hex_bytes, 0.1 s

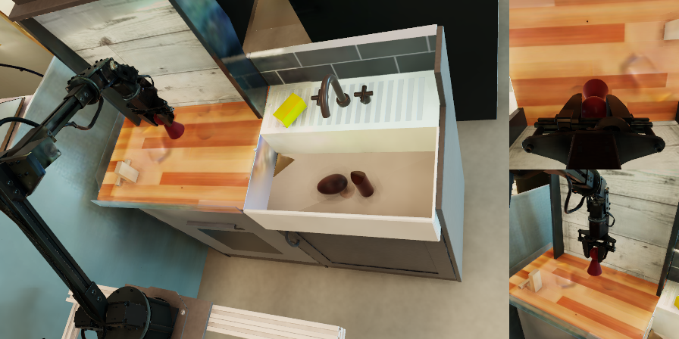R -489 593 500, 1 100 0, -97 1 26, 30. Camera 792, -38 80 46, 90 43 0

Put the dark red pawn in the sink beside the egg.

8476A38217FD80084DFF7
